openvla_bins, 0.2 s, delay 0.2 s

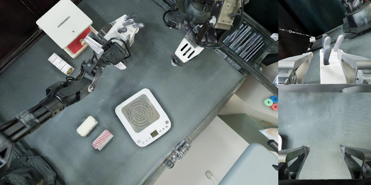R 147 -129 649, -27 18 95, 67 -67 32, 61. L -61 -206 592, 48 -83 27, 71 55 44, 52. Camera 710, -1 -16 -99

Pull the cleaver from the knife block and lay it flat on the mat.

128 128 128 128 128 128 255 128 129 128 128 128 128 215
